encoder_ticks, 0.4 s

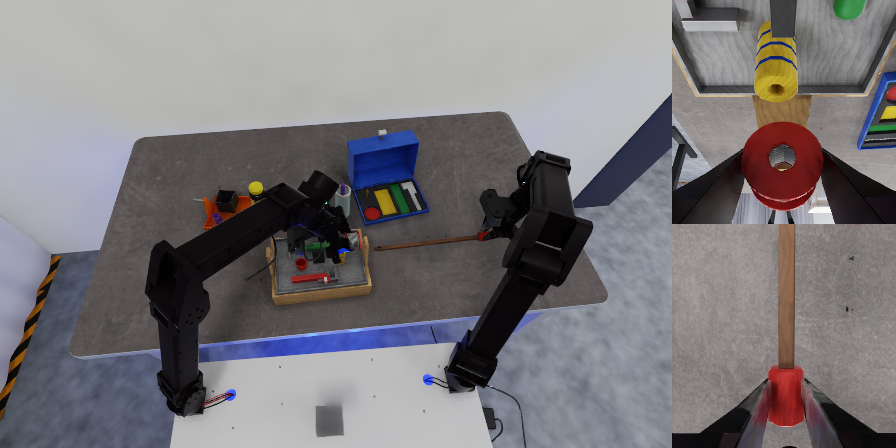R joints -30 113 95 -80 -14 -123, 321 -436 104, -2 28 -96, 100 5 0, 21. L joints -43 113 97 -46 22 -143, 306 -79 147, 4 -57 -82, 100 7 0, 46. Camera -127 -16 881, 55 -4 -83, -8 -100 -1
1709,3330,3130,1138,1883,645,21,1555,3336,3155,1523,2299,424,46

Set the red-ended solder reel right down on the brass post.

1710,3352,3047,1248,1878,645,0,1565,3232,3009,1698,2281,374,1
